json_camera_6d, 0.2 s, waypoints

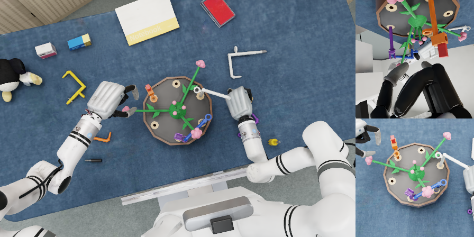R 243 -68 1008, 22 -4 98, -52 -85 8, 48, tips -24 95 124, -38 136 140, -30 83 79, -44 83 63, -60 81 54. L -129 -46 810, 84 16 52, 19 -98 0, 23, tips 17 98 119, 42 120 139, 32 81 77, 43 81 61, 56 86 48. Camera 1008, 0 -10 -99
{"right": {"position": [0.243, -0.068, 1.008], "rotation": [-0.826, 0.525, 0.206, -0.520, -0.850, 0.080], "gripper": 0.048, "thumb": [-0.024, 0.095, 0.124], "index": [-0.038, 0.136, 0.140], "middle": [-0.030, 0.083, 0.079], "ring": [-0.044, 0.083, 0.063], "little": [-0.060, 0.081, 0.054]}, "left": {"position": [-0.129, -0.046, 0.810], "rotation": [-0.514, -0.100, 0.852, 0.193, -0.981, 0.001], "gripper": 0.023, "thumb": [0.017, 0.098, 0.119], "index": [0.042, 0.120, 0.139], "middle": [0.032, 0.081, 0.077], "ring": [0.043, 0.081, 0.061], "little": [0.056, 0.086, 0.048]}}

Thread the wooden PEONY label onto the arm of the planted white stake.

{"right": {"position": [0.244, -0.068, 1.009], "rotation": [-0.827, 0.524, 0.205, -0.519, -0.851, 0.081], "gripper": 0.051, "thumb": [-0.023, 0.095, 0.123], "index": [-0.038, 0.135, 0.140], "middle": [-0.030, 0.083, 0.079], "ring": [-0.044, 0.083, 0.063], "little": [-0.060, 0.081, 0.054]}, "left": {"position": [-0.129, -0.046, 0.811], "rotation": [-0.513, -0.100, 0.853, 0.193, -0.981, 0.001], "gripper": 0.029, "thumb": [0.016, 0.099, 0.119], "index": [0.042, 0.120, 0.139], "middle": [0.032, 0.081, 0.077], "ring": [0.043, 0.081, 0.061], "little": [0.056, 0.086, 0.048]}}
